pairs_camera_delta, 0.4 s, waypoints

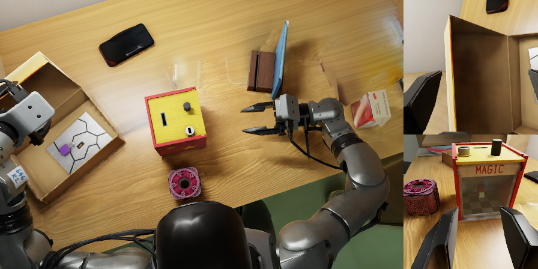R 99 -30 851, -99 10 11, -8 -98 20, 36. L -324 -60 737, 7 -55 83, 52 73 44, 81. Camera 942, 0 -19 -98

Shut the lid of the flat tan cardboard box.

R: position x=+0 y=+0 z=+0 rotation rx=+0.0 ry=+0.1 rz=+0.1 grip=+1 | L: position x=-32 y=-32 z=+33 rotation rx=+0.4 ry=+0.5 rz=-0.3 grip=+1
